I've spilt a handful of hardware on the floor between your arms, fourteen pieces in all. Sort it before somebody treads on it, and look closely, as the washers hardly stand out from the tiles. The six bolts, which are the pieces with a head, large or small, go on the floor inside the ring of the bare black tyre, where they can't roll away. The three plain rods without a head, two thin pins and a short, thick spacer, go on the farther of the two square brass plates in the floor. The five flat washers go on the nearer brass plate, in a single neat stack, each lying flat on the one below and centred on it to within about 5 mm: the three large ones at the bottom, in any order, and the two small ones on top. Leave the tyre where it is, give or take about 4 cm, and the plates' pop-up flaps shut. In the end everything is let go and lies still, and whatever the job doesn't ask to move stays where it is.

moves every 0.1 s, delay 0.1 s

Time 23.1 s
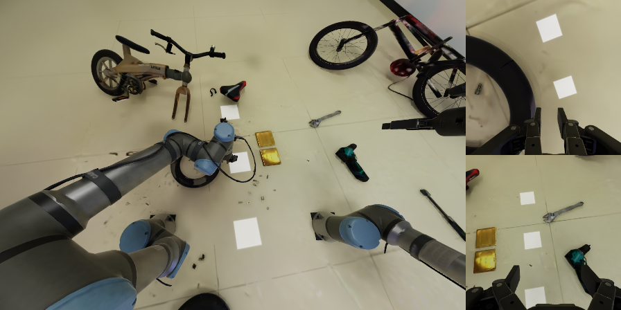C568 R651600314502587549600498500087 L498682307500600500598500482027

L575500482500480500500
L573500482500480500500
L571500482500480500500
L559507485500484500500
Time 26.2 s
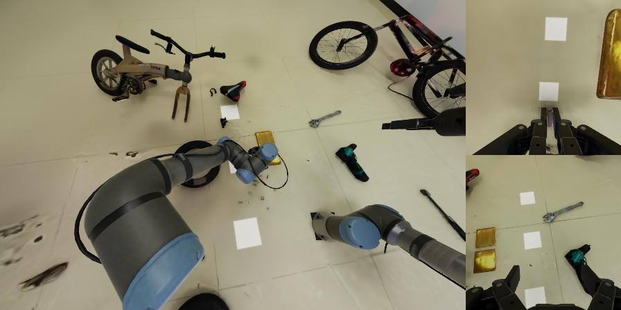C568 R651600314502587549600498500087 L540702297500600500598500518012

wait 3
L500495500
L500491500
L497474501
L494460502501502499490
L476453503501507499490
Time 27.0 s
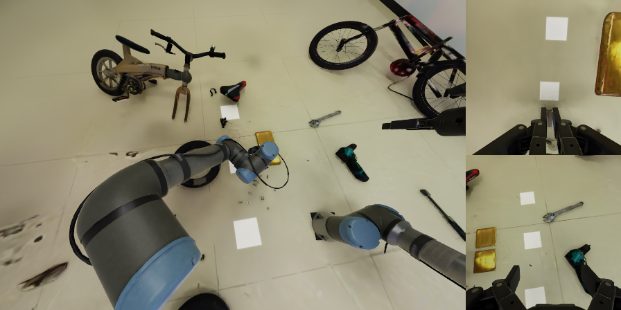C568 R651600314502587549600498500087 L539697297499600499598501518012

L461456503501512500490
L439470503500516500490
L429481503500519500490
L421493504500521500490
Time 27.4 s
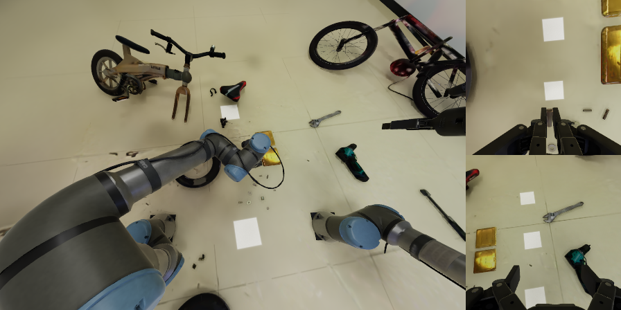C568 R651600314502587549600498500087 L523683298500600500600500502012

L422496504500522500490
L422499504500521500490
L422499504500521500490
L422499504501521500490
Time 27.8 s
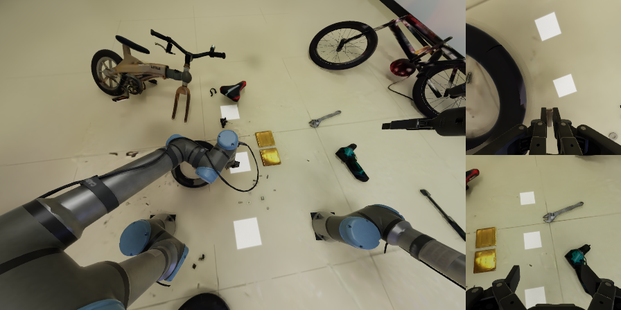C568 R651600314502587549600498500087 L494682300500600499597500474012

L422499504501522499490
L423506504501521499490
L425512504500521500490
L440525503500516500490
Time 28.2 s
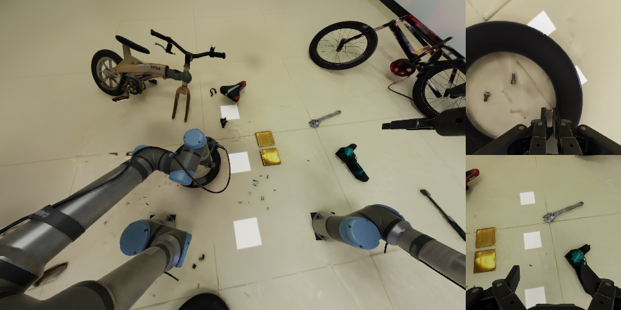C568 R651600314502587549600498500087 L465684302500600500586500449012

L453533502500513500490
L476538501500506500490
L489536500500503500490
L498525500
